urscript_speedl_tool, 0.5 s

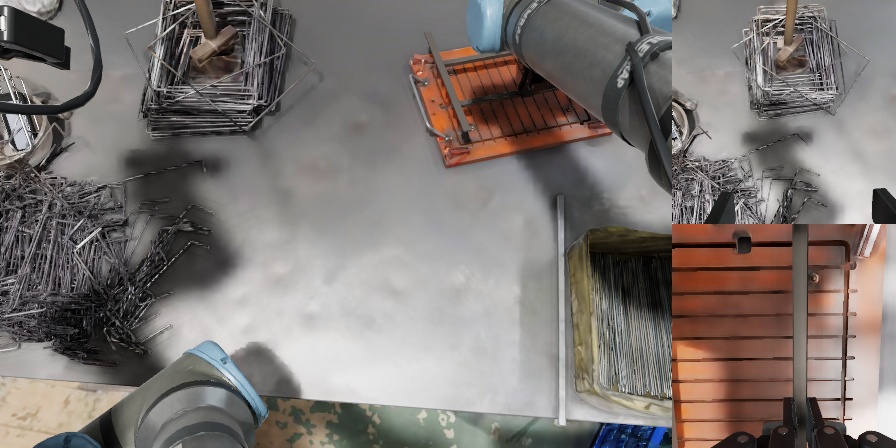R 296 696 569, -1 100 -1, 20 -1 -98, 10. L -314 359 346, 6 88 47, 99 -1 -10, 88. Camera 775, -4 91 42, 100 4 0

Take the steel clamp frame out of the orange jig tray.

speedl(in_tool([-0.230, 0.062, -0.010, 0.00, 0.02, -0.09]), a=5) # right
rq_move(255) # right
speedl(in_tool([0.000, 0.000, 0.000, 0.00, 0.00, 0.00]), a=5) # left
rq_move(0) # left
